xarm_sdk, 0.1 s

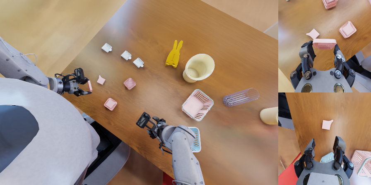R 289 -185 101, -8 41 -91, 98 20 0, 65. L 169 221 89, 62 -30 -73, -40 -92 4, 62. Camera 223 -144 847, 18 18 -97, 73 -68 1
right.set_servo_cartesian([288.7, -185.5, 101.3, 179.9, -25.0, 101.4])
right.set_gripper_position(456)
left.set_servo_cartesian([169.0, 221.4, 88.7, 177.2, -43.2, -21.6])
left.set_gripper_position(440)

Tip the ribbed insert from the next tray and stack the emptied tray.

right.set_servo_cartesian([288.6, -185.6, 101.2, 179.9, -24.9, 101.4])
right.set_gripper_position(463)
left.set_servo_cartesian([146.1, 235.9, 79.1, 171.7, -49.0, -13.1])
left.set_gripper_position(341)
